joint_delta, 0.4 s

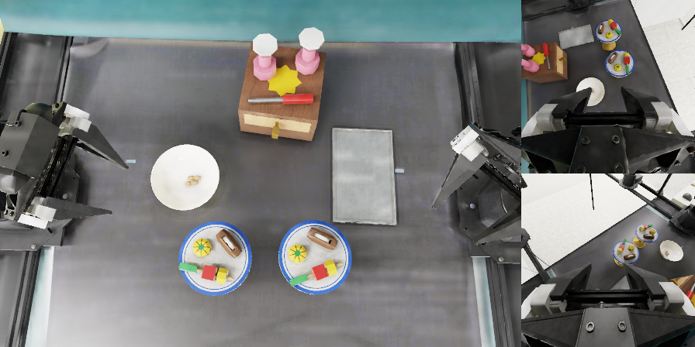R joints -23 -48 45 51 74 -81, -72 -248 279, -57 56 -60, 65 75 8, 61. L joints -3 -49 44 -8 51 14, -35 213 253, -13 -68 -72, -97 24 -4, 60. Camera -173 1 787, 29 1 -96, 3 -100 -1

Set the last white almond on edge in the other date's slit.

R500501500500499501501 L501504500502499497501
